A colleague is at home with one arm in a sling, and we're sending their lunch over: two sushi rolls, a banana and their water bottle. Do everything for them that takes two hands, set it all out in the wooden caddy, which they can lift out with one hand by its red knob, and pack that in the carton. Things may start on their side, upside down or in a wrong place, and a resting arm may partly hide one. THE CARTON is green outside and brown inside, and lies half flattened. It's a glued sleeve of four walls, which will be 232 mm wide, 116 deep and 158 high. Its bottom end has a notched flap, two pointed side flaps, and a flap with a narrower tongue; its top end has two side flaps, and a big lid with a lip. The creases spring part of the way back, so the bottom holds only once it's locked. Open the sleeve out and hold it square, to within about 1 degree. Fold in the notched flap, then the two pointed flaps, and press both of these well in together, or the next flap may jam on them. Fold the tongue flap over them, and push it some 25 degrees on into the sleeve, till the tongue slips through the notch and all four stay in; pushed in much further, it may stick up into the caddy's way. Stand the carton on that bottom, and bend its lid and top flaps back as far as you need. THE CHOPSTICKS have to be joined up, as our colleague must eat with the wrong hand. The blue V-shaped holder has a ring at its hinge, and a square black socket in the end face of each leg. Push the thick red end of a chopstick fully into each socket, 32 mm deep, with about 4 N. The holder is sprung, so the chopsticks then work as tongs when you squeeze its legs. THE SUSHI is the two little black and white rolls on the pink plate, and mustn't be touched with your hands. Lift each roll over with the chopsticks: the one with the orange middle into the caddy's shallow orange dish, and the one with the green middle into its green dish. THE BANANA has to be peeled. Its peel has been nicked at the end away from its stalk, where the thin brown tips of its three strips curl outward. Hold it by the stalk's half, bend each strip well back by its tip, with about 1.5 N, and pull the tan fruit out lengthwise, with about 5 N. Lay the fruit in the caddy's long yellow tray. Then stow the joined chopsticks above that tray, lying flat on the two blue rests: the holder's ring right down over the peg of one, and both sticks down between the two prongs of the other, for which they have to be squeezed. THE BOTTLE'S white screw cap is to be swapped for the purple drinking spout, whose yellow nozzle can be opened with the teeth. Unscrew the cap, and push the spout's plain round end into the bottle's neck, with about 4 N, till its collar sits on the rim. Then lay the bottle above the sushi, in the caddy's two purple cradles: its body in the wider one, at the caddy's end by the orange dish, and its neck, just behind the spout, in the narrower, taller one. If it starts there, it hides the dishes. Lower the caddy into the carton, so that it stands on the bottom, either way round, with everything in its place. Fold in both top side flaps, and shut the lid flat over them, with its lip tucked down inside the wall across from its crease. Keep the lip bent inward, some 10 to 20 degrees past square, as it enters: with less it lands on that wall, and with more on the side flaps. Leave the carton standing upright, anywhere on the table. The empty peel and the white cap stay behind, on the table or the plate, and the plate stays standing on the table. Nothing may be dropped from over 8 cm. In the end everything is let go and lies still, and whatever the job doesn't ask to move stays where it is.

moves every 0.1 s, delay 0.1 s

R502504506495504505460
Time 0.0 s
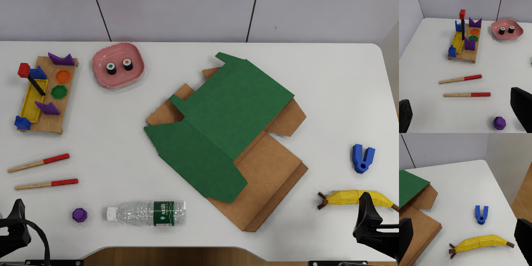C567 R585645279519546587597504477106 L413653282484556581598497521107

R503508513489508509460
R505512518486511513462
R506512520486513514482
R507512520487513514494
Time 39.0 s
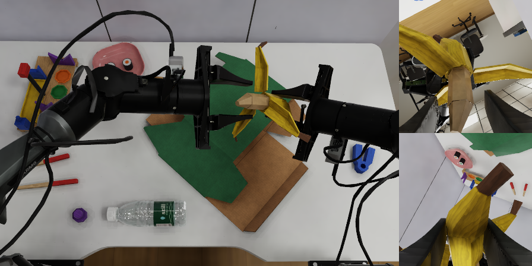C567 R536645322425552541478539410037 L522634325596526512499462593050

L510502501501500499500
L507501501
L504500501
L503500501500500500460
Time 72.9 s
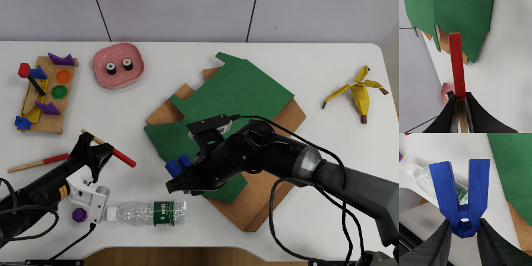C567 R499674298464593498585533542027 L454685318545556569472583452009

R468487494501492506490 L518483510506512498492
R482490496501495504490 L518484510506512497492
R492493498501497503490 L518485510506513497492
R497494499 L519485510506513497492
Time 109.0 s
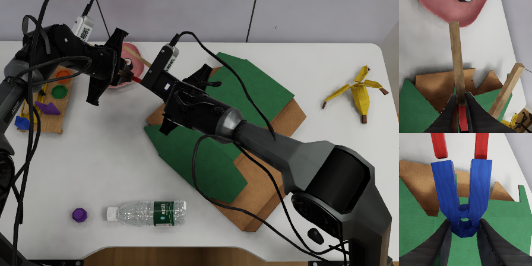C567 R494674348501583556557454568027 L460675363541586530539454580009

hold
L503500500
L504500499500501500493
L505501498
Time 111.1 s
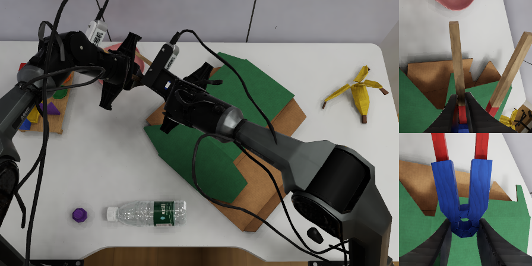C567 R495673349502583556556453568026 L468676360542585530539453579009

R492499501501499503490 L515503487496502499493
R491500501501498503490 L515503487496503499493
R490500501501498503490 L517503486496503498493
R489499501501498503490 L519503484496503498493
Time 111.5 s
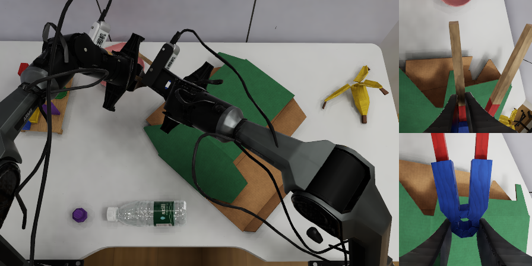C567 R495673349502583556556453568026 L469676360542585530538453579009

R489499500501498504490 L519503484496503498493
R488499501501498504490 L517503484495504498493
R487499501502498505490 L516503485495504498493
R486499500502498505490 L516502486495504498493
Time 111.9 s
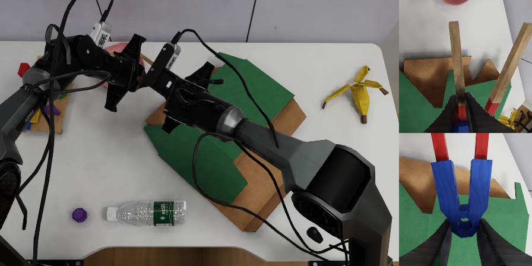C567 R496673349503583556556452568026 L470676360542585531538452579009

R486499500502498505490 L516502486495503498493
R486499501502498505490 L516502486495503498493
R486498500502498505490 L516502486496504498493
R486498500502498505490 L516502486496504498493
R486498501502498505490 L516502486496504498493
R493498495498502507490 L516502485495504498493
R499498490494506510490 L516502485495504498493
R499494485490510515490 L515502486495503498493
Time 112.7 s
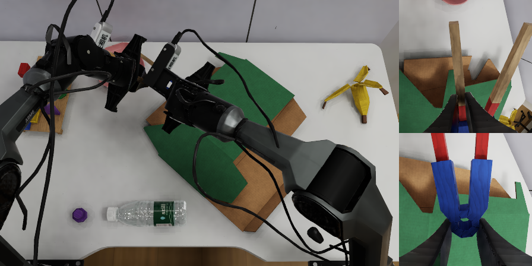C567 R497674348503584554557454568026 L471676359542585531539452579009

R498490482488513520490 L513502488496503497493
R497486481487515523490 L510502490496501497493
R496482481487517525490 L508502493496499497493
R494480482487519526490 L503504497496497497493
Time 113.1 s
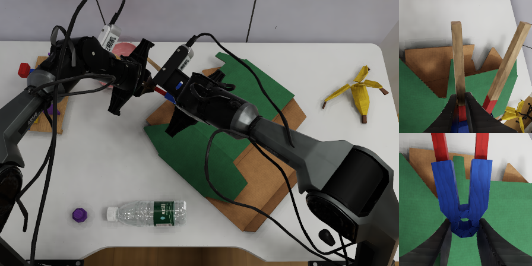C567 R500674342497591542567471568026 L475675356544586526546453576009

R493477483488521527490 L501505499496495497492
R492473483488522528490 L492506506497493498492
R493471483487523529490 L483507512498490499492
R493469483486524529490 L476508518499489500492
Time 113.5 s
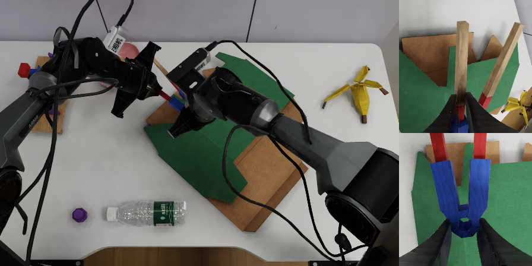C567 R502673337486594530579493561027 L478673353547585523548453575010

R494468482486524528490 L470509523501488501492
R496467481485524527490 L470511524501488502514
R498470481486520525490 L475513518500491503522
R499481482487515521490 L486501502498497502514
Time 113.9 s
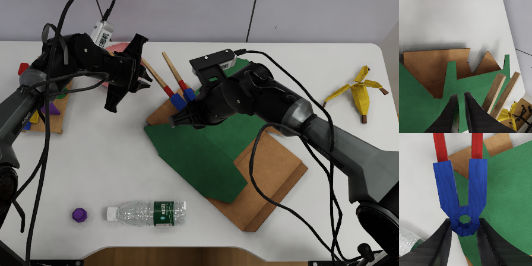C567 R502663331465591524589525538027 L470674359543585531540452578021

R502492480485514519490 L490486493499499500500
R502494482486512517490 L506484488503498497540
R501494484487511515490 L522485485506497495540
R500494486490509513490 L530491486508496494525
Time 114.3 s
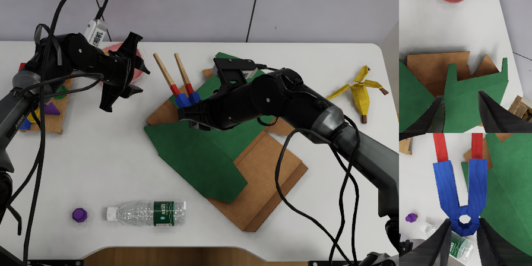C567 R504661326453587517588543521027 L470670357543584533538450578046

R500494487490508513490 L536494484509495492506
R501494487490508513490 L537493483510495490500
R501494487490508512490 L535493483510495490500
R501493487490509513490 L534491480511495488500
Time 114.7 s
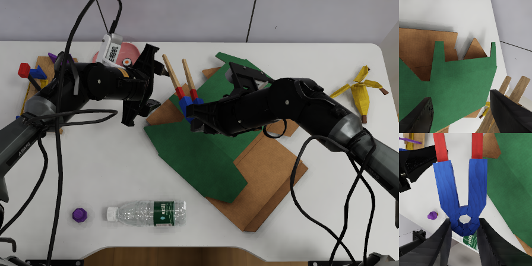C567 R505659321442580514582558506027 L483668350548576545530438573062

R500493486490509514490 L534489477511496487500
R500494486491508513490 L530489478510497488500
R499493485490507513490 L528486475509497486500
R499493484489507514490 L528484470510497484500
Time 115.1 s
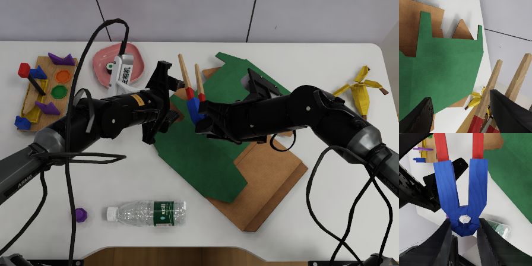C567 R507657318434574515574567492026 L490666343553565554520429567062

R498494485491506512490 L524485473508498486500
R498494484490507513490 L521483471509499486500
R498494483489508514490 L519480467510500484500
R498496485490506512490 L516482472508500486500
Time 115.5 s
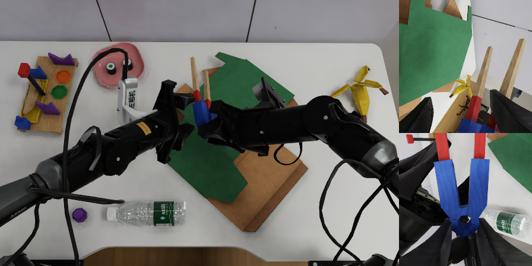C567 R508654313425564515561576477026 L497663332561550562503420560062

R499495485489507513490 L513480469509501485500
R500495487489508513490 L512479466510503486500
R501496491490508511490 L512480468509504488500
R501497494491508511490 L509481470508504489500
